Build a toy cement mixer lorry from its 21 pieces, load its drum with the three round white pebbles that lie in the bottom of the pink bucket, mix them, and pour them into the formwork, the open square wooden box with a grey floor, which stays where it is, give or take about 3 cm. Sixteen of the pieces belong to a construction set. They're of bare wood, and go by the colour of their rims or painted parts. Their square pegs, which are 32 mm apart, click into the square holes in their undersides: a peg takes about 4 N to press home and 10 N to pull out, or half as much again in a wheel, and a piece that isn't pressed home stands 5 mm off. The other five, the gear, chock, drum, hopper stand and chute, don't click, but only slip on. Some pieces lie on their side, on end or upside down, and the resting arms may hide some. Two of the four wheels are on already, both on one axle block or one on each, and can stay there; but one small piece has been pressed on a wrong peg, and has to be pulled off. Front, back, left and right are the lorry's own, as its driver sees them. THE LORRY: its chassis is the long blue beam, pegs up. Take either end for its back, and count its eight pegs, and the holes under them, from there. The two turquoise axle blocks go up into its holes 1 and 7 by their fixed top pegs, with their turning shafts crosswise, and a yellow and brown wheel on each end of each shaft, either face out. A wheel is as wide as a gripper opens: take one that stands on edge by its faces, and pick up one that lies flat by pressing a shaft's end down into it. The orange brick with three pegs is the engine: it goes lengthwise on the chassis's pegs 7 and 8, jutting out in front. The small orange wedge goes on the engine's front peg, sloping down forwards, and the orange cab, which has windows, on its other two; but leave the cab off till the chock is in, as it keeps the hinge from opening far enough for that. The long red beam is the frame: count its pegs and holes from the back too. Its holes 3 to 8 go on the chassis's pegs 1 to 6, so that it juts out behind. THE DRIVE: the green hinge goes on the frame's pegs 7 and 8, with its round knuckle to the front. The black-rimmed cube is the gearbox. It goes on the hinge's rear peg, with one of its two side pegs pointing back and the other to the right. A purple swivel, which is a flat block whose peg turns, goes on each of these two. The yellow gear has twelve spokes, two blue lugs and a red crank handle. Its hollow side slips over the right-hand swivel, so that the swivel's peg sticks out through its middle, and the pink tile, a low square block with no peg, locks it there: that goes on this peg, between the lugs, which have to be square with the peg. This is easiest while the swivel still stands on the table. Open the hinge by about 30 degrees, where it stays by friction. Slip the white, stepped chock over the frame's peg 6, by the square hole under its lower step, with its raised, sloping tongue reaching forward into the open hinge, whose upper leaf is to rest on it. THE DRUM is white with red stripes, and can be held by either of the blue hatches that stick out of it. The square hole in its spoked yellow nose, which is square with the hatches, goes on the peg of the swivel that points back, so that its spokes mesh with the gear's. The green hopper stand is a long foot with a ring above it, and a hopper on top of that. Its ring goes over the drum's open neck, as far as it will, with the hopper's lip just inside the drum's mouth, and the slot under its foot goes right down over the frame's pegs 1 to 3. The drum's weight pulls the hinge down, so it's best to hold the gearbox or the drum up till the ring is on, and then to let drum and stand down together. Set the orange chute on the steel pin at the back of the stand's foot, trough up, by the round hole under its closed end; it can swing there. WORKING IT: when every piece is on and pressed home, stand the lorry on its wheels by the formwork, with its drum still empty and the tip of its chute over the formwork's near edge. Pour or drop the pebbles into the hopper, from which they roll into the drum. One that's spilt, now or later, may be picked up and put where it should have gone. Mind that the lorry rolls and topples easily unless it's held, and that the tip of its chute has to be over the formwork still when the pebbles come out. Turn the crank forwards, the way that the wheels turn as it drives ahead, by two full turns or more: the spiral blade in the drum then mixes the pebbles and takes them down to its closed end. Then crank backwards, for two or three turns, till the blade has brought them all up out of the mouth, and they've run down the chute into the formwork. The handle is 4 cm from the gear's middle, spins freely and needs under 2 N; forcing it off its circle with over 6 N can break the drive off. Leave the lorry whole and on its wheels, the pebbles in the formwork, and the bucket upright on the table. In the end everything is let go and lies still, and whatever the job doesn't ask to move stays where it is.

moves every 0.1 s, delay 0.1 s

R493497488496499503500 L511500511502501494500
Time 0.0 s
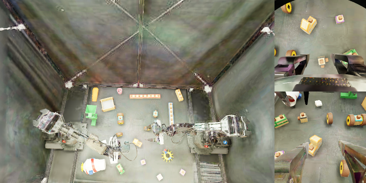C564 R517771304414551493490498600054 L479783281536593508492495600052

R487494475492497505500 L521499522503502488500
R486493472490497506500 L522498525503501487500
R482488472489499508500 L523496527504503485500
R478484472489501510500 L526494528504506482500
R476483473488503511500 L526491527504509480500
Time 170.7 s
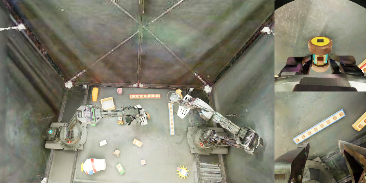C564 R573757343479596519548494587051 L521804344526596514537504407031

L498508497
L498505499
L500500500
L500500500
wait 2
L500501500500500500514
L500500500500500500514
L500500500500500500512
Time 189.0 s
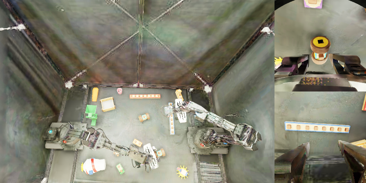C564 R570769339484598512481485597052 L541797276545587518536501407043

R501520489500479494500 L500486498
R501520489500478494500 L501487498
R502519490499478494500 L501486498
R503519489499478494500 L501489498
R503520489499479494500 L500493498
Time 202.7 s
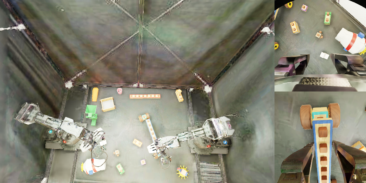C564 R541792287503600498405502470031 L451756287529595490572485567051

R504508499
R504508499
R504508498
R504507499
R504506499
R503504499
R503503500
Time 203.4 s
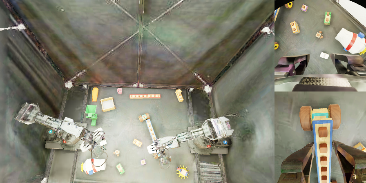C564 R541794286504600498405504470031 L451756287529595490572485567051

R502502500
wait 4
R500501501
R500501502
R500501501
R500502500
R500503501
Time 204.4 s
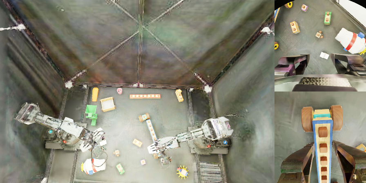C564 R542795286505600498405504470031 L451756287529595490572485567051

R501503500
R501503499
R501504499
R501503499
R500501500
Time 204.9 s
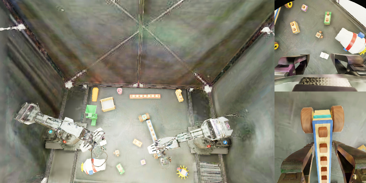C564 R542796286505600498405504470031 L451756287529595490572485567051

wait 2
R501500499
R501501497
R501501496
R501501495
R500502497
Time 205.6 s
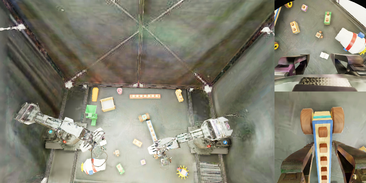C564 R542796285505600498405504470031 L451756287528595490572485567051

R500503499501499501490
R500505500
R500505501
R501505501501500500490
R501506502502500499490
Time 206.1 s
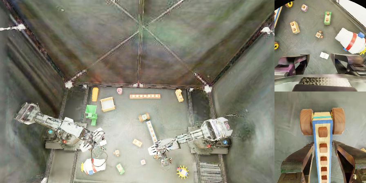C564 R542797285504600499405504469031 L451756287528595490572485567051

R501505502
R501504502
R501503502
R501503501
R501502502
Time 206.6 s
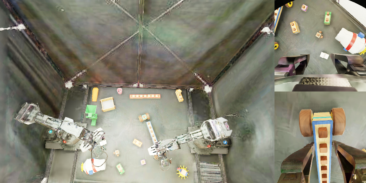C564 R542798285504600500405504470031 L451756287528595490572485567051

R501502502
R502502501
hold
hold
hold
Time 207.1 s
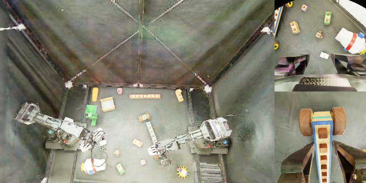C564 R542799285505600500405505469031 L451756287528595490572485567051

hold
hold
hold
R500500501497500499490
R499501502495500498490
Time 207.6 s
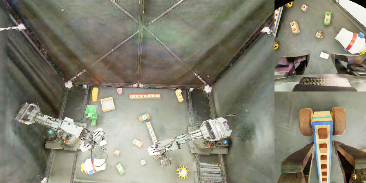C564 R542799285505600500405505469031 L451756287528595490572485567051

R499501503494501498490
R498501503494501498490
R498501503496501499490
R498501503
R497500503
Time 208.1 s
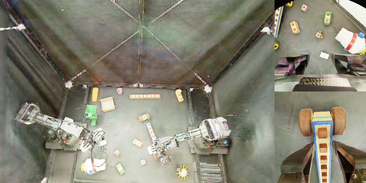C564 R543799285507600493405505469031 L451756287528595490572485567051

R498500503
R498500503
R498500503
R498501503
R498500504
R499500501499501499517
R500500500499501499517
R500499500499501500515
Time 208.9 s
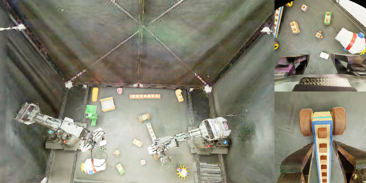C564 R543800285508599493405505469038 L451756287528595490572485567051

R498497499
R496485500
R494474500500500502500
R492468502501503503500
R489466503501506505500
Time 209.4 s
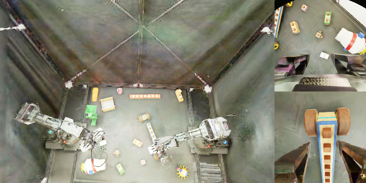C564 R545798285511599494405509469046 L451756287528595490572485567051

R489473505502512505500
R489479505502517505500
R489483506502520505500
R489485507503521505500
R489486508503522505500
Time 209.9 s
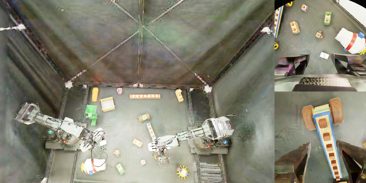C564 R544792288510599498401510495046 L451756287528595490572485567051

R489486508503522505500
R488485508503522506500
R488486508503522506500
R489486507503522506500
R488485507503522506500
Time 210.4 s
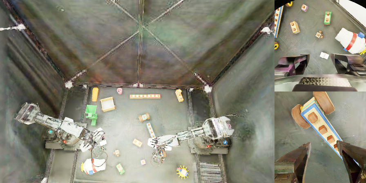C564 R544792291509600502405508530046 L451756287528595490572485567051

R488485507503521507505
R488485507503521507505
R488485508503522507500
R488485508502522507500
R487485507502522508500
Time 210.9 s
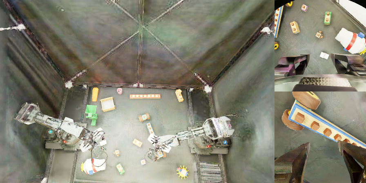C564 R543791293507599507421502561050 L451756287528595490572485567051

R488484507503522508500
R487484507503522509500
R487484507503521509500
R487484506502521509500
R488485507502522509500
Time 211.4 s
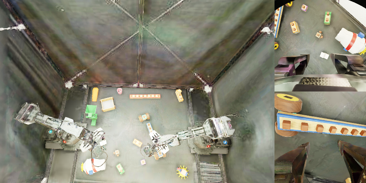C564 R542790296506599511443494582050 L451756287528595490572485567051

R487484507502522509500
R487484507502522510500
R487487508502521510500
R489489508502521509500
R489490508502521509500
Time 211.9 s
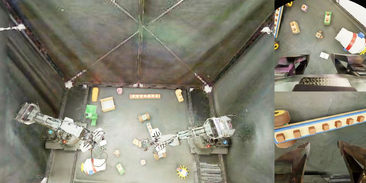C564 R541789298503599515478486596050 L451756287528595490572485567051

R490491509502522509500
R490492509503522509500
R491493509503522509500
R491494508502521509500
R492495508502521509500
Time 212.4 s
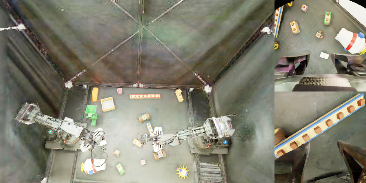C564 R540789301501598519510481598050 L451756287528595490572485567051

R493495509502521509500
R493495509502521509500
R493495510502521509500
R492494509502521509500
R493495510502521509500
